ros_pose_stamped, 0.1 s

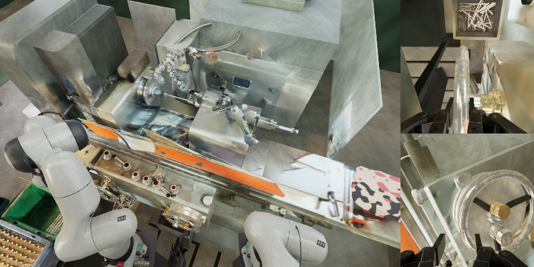R 69 54 -17, 95 -14 -29, -20 45 -87, 44. L 328 609 -28, -8 -34 -94, 95 -32 3, 23. Camera -146 -50 1169, 57 2 -82, 2 -100 -2
right_pose: {position: {x: 0.0686, y: 0.0540, z: -0.0173}, orientation: {x: -0.384, y: 0.706, z: -0.357, w: 0.477}}
right_gripper: {position: 0.0436}
left_pose: {position: {x: 0.3283, y: 0.6092, z: -0.0282}, orientation: {x: 0.801, y: 0.572, z: -0.135, w: 0.117}}
left_gripper: {position: 0.0233}

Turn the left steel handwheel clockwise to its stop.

right_pose: {position: {x: 0.0686, y: 0.0539, z: -0.0173}, orientation: {x: -0.384, y: 0.706, z: -0.357, w: 0.477}}
right_gripper: {position: 0.0439}
left_pose: {position: {x: 0.3199, y: 0.5871, z: -0.0111}, orientation: {x: 0.804, y: 0.573, z: -0.117, w: 0.108}}
left_gripper: {position: 0.0132}
